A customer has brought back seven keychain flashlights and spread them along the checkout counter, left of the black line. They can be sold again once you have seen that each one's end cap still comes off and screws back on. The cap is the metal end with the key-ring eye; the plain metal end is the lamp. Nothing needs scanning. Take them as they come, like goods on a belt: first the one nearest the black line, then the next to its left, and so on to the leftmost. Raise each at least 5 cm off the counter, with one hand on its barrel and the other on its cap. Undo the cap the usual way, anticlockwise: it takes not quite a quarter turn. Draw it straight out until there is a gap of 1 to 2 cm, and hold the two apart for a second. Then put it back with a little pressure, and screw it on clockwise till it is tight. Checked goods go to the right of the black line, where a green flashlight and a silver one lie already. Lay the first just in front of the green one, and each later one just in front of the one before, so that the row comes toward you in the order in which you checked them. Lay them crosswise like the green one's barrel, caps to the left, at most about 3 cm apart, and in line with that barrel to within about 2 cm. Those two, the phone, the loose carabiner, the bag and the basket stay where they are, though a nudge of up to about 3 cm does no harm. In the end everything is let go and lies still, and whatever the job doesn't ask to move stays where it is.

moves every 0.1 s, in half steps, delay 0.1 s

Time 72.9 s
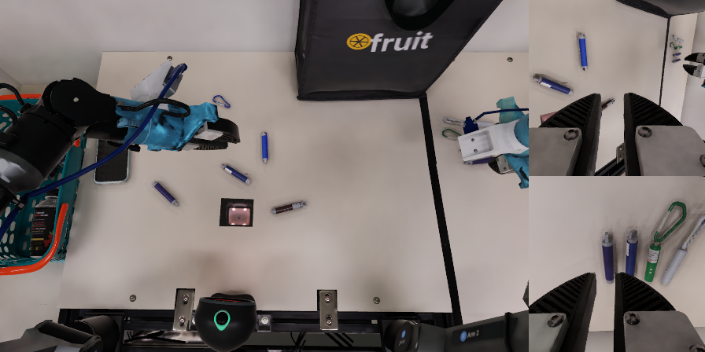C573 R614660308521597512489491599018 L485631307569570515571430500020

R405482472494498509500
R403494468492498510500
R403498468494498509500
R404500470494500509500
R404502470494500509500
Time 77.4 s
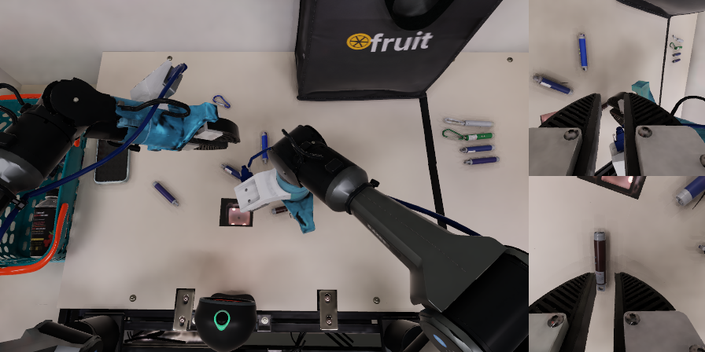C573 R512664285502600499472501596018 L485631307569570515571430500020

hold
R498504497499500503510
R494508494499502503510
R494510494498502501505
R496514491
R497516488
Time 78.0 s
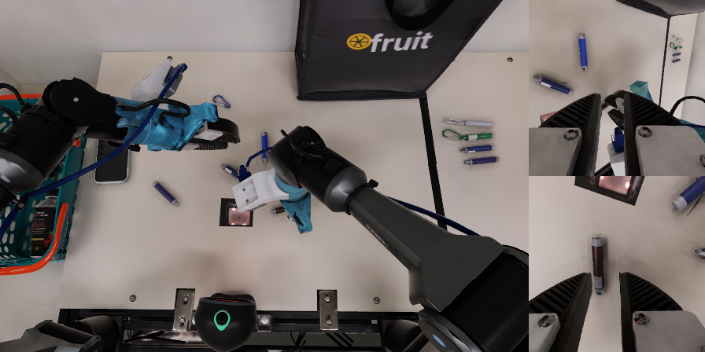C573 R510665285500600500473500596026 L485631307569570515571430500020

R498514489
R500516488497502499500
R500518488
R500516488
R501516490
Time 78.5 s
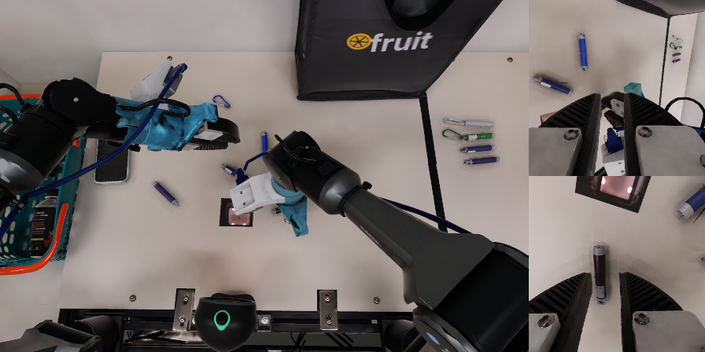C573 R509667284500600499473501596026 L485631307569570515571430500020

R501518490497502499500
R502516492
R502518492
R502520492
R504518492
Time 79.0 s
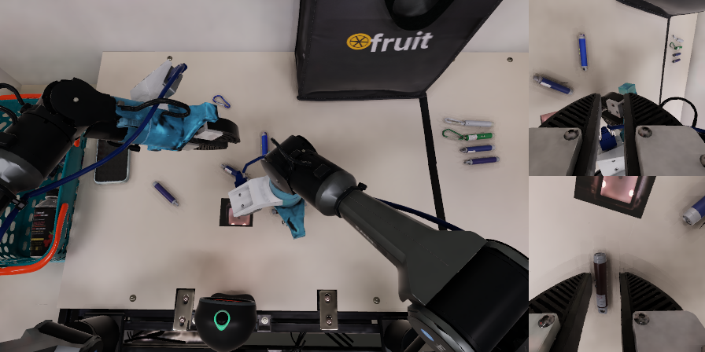C573 R508670283500600499474501597026 L485631307569570515571430500020

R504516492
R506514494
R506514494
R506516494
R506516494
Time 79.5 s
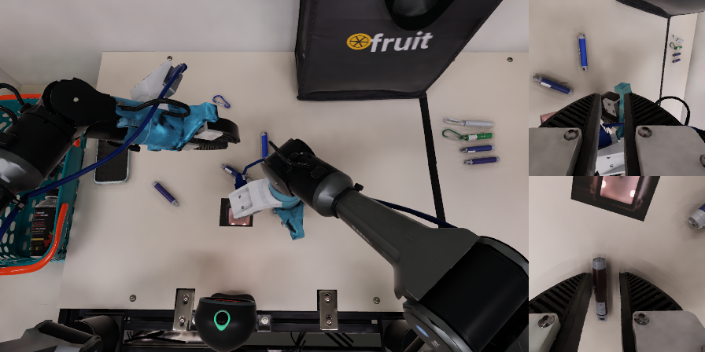C573 R508672283499600499474501597026 L485631307569570515571430500020

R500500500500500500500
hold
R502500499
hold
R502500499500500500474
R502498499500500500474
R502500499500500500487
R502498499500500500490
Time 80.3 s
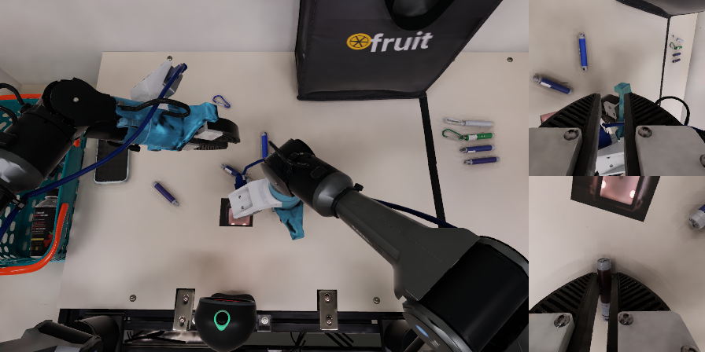C573 R508672283499600499474501597012 L485631307569570515571430500020

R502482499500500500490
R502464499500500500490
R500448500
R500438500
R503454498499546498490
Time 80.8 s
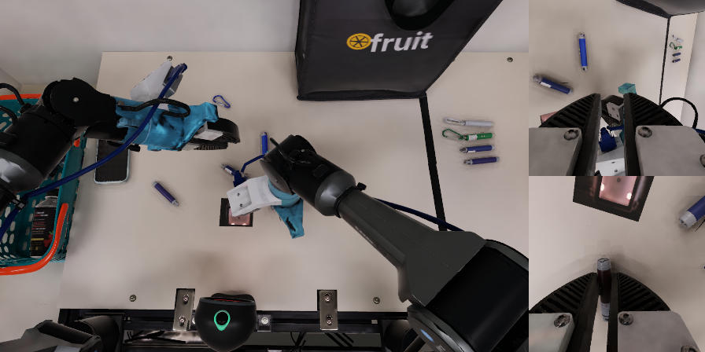C573 R507668283499600500474500597012 L485631307569570515571430500020

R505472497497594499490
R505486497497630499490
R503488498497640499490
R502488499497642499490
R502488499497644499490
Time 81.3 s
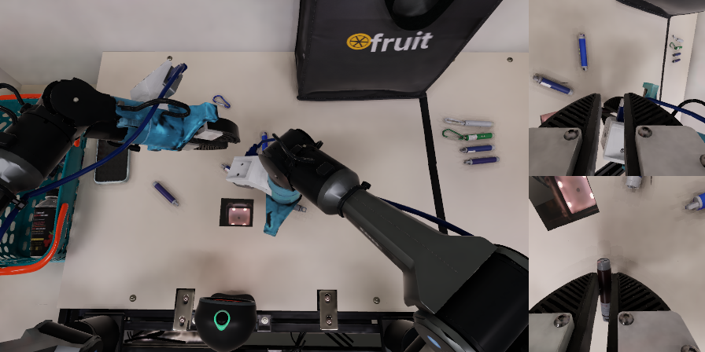C573 R506665284500600500543500590012 L485631307569570515571430500020

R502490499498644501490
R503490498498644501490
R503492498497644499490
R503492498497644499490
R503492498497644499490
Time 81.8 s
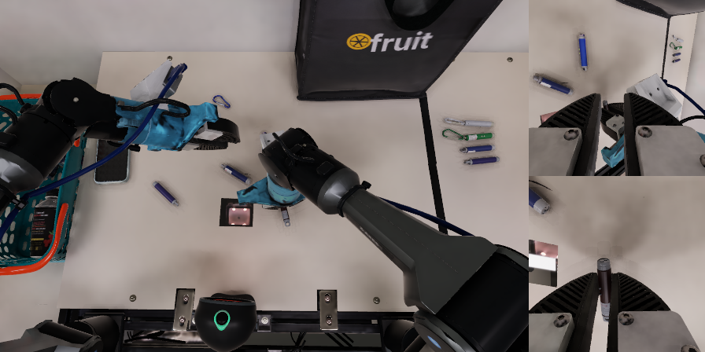C573 R505664286501600500599499510012 L485631307569570515571430500020

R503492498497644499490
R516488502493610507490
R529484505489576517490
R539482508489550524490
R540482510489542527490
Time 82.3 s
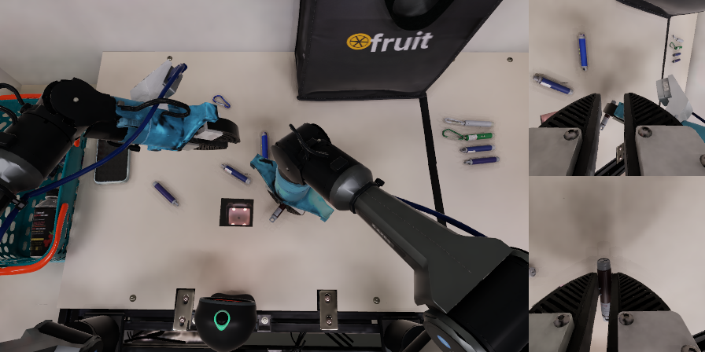C573 R508663287496600495576500435012 L485631307569570515571430500020

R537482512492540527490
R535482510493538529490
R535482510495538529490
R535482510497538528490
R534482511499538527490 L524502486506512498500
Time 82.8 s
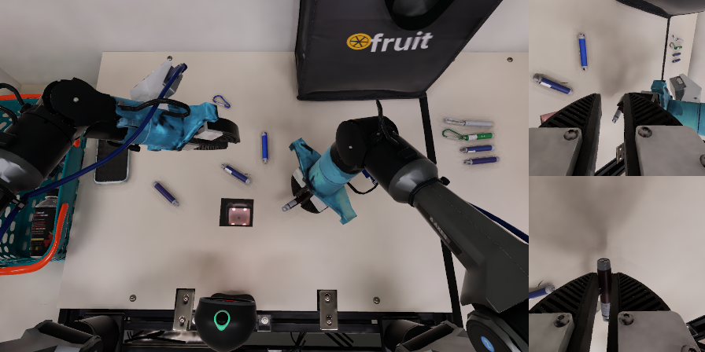C573 R516661289475597493551507415012 L485631307569570515571430500020

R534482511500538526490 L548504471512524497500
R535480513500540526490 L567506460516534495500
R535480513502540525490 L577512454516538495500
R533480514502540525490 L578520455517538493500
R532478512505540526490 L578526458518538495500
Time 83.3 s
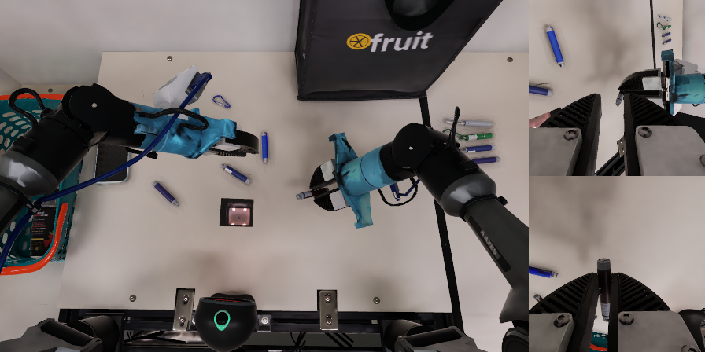C573 R524658292457590502522512403012 L495629300574566508566428481020

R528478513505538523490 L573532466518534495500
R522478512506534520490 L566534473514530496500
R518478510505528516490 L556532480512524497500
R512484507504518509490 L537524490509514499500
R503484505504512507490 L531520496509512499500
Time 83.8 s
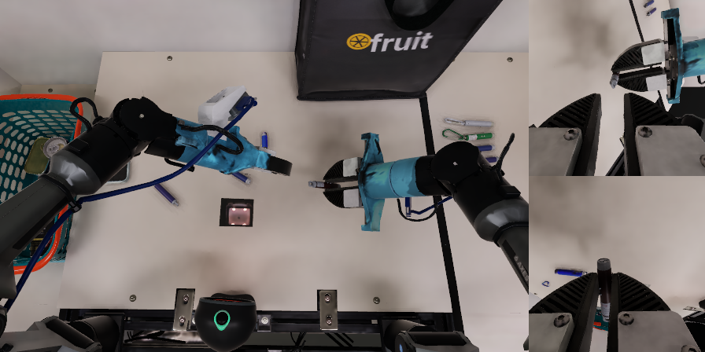C573 R529654294448584516495516401012 L508634293578563498557428460020

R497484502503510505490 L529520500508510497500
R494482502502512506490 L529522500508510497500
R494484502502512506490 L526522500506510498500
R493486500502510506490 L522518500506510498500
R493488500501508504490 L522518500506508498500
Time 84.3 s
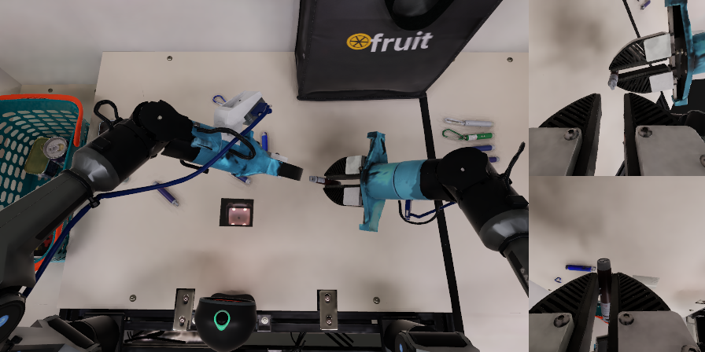C573 R528652295446581521487517402012 L513637293579561495552429453020

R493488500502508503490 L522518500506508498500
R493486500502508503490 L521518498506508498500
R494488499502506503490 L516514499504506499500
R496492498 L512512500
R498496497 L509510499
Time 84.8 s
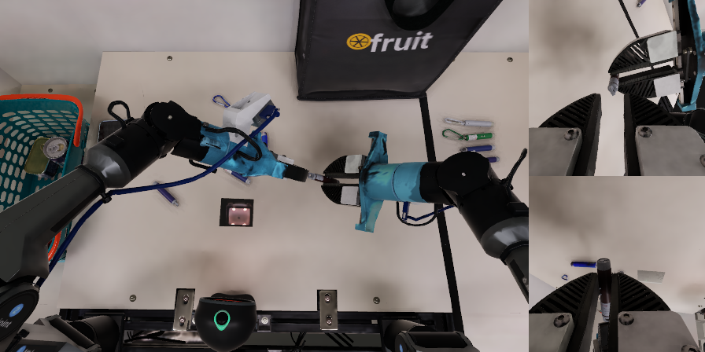C573 R528650296446580525482517403012 L515638293580560494549430449020

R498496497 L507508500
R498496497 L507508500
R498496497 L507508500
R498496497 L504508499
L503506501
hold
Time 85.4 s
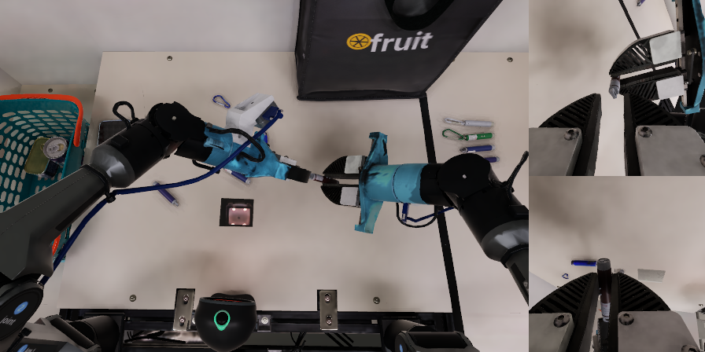C573 R527650295445580525481518403012 L516639293579560493549430448020

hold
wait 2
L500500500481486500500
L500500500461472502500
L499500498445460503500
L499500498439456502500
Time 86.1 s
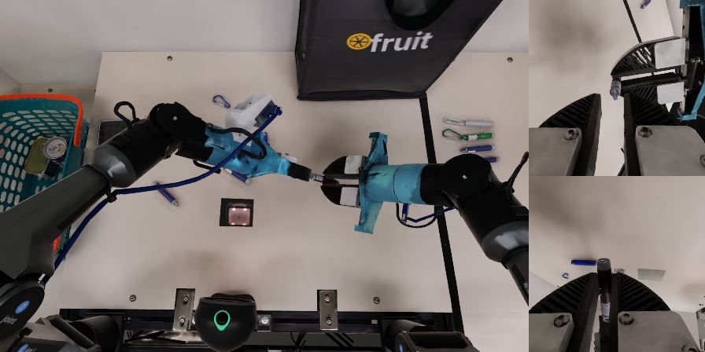C573 R527649295445580525481518403012 L516640293580560493553425461020

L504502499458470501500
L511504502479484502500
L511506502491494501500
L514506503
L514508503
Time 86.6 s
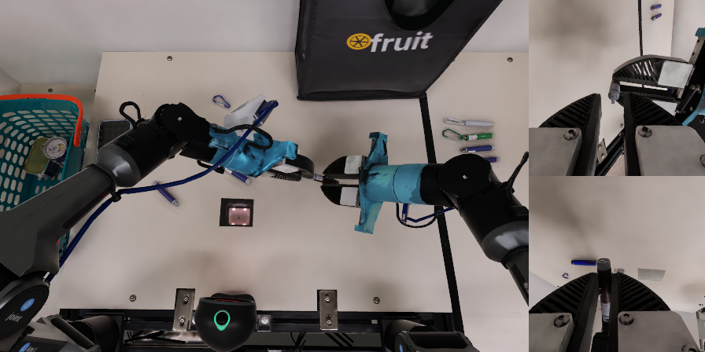C573 R527649295445580525481518403012 L518640294580560493559420486020

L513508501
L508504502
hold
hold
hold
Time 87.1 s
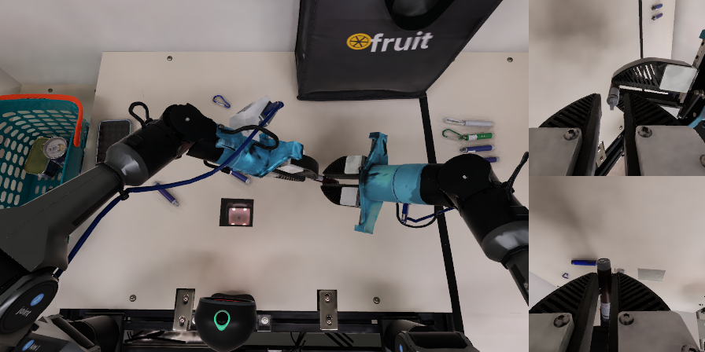C573 R527649295445580525481518403012 L520641294580560493559420487020

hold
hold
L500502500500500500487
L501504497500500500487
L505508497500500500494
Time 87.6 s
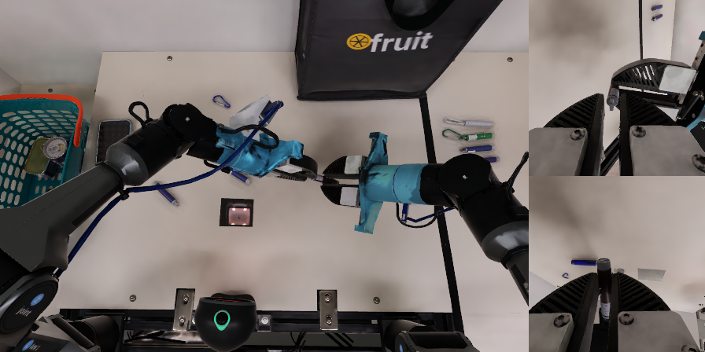C573 R527649295445580525481518403012 L520641294580560493559420488010

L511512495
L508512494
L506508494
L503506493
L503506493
